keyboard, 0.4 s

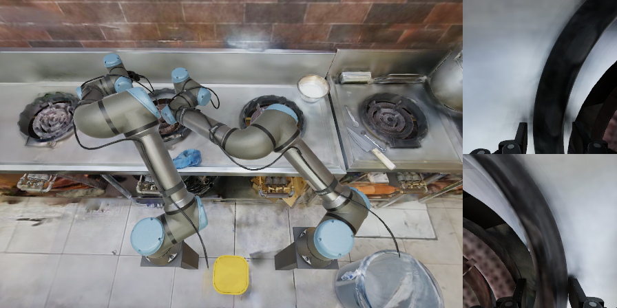R -229 1040 794, 0 100 0, 95 0 -32, 43. L -540 1037 879, 1 100 -1, 98 -1 -22, 47. Camera 1051, 0 87 49, 100 0 0

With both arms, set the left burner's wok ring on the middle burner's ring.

R> r3 x4 L> x4
